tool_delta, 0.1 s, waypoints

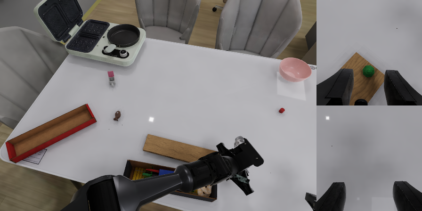R 447 579 76, 11 86 49, 97 1 -24, 51. L 259 627 186, 62 74 25, 37 0 -93, 30. Camera 695, 0 83 55, 100 0 0

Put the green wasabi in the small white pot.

R500500500500500500501 L496499522500495500501
